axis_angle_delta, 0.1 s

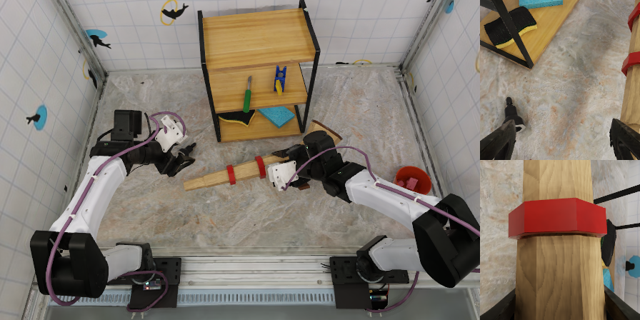R 276 -70 125, 48 63 -61, 68 17 71, 54. L 285 188 179, 41 -60 -68, -83 -55 -1, 72. Camera -179 5 951, 49 3 -87, 0 -100 -4

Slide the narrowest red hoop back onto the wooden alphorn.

right position: -0.1 -0.1 -0.3; rotation: -0.30 0.95 -0.06 0.6; gripper: 4.1
left position: 0.7 3.6 -2.4; rotation: 0.03 -0.15 0.99 6.1; gripper: 7.3
